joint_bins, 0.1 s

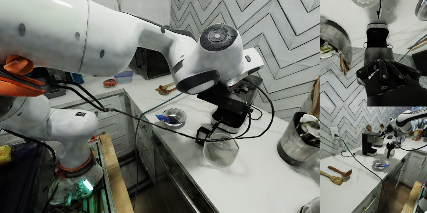R joints 62 -32 -76 -126 0 157 -44, 630 -173 233, 68 25 -69, -34 94 0, 0. Camera 147 -484 516, 37 73 -58, 89 -46 -2

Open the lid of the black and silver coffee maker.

128 130 130 134 128 123 130 0
